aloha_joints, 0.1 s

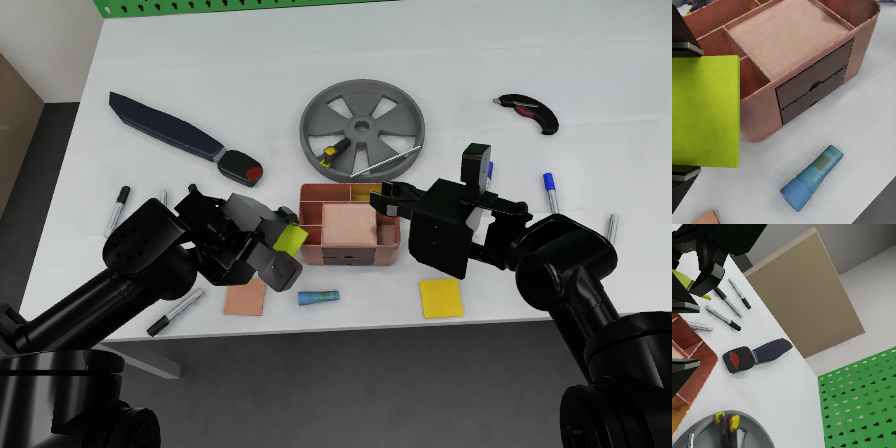R joints 13 -30 10 -128 -45 39 25, 385 -63 208, 50 84 -22, 73 -54 -42, 34. L joints -7 53 -38 -129 -43 10 -66, 353 119 120, 32 -34 -88, -64 61 -47, 74. Camera -1 -1 857, 46 2 -89, -3 -100 -4
[-0.131, 0.920, -0.662, -2.247, -0.748, 0.182, -1.156, 0.68, 0.231, -0.521, 0.166, -2.232, -0.783, 0.682, 0.429, 0.32]

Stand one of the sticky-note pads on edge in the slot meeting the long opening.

[-0.086, 0.816, -0.644, -2.289, -0.815, 0.326, -1.058, 0.30, 0.231, -0.521, 0.166, -2.232, -0.783, 0.682, 0.429, 0.32]
